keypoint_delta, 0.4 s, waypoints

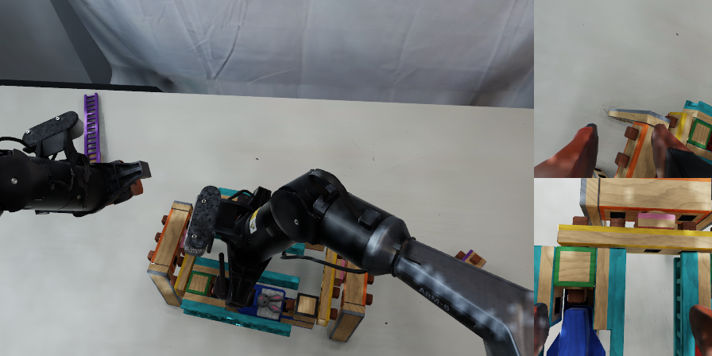R -54 567 241, -44 89 11, 20 -3 98, 92. L -211 518 323, 24 85 47, 93 -34 15, 35. Camera 758, 0 83 55, 100 0 0

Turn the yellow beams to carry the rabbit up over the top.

R486502468485491494491498502 L494500499497500501496498502
